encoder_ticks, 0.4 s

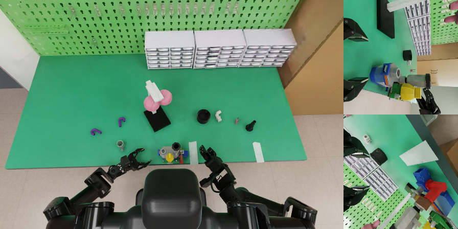R joints 4 -66 59 -123 95 35 18, 381 -190 124, 88 33 -34, -2 74 67, 58. L joints 1 53 -50 -87 31 -27 -17, 365 140 46, 54 -80 -25, -84 -54 -7, 72. Camera 28 -7 1248, 45 0 -89, 0 -100 0
2090,1297,2724,652,3124,2443,2252,58,2060,2646,1479,1060,2397,1737,1859,72

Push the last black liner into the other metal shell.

2114,1260,2676,631,2853,2465,2142,64,2122,2654,1494,1039,2399,1704,1961,67
